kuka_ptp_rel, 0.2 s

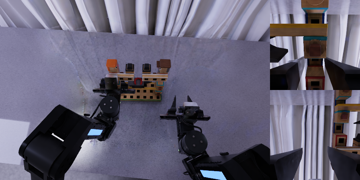R joints 23 106 15 85 26 1, 371 -169 157, 100 -3 -9, 3 100 0, 46. L joints -27 128 48 75 -26 -3, 485 93 134, 100 -1 -8, 1 100 0, 41. Camera 150 -6 709, 42 3 -91, 2 -100 -2

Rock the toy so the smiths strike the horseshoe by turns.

R: PTP_REL {A1 -1.09, A2 -1.04, A3 -0.80, A4 -0.17, A5 -1.10, A6 -0.10}
R: GRIP(45.9)
L: GRIP(39.1)
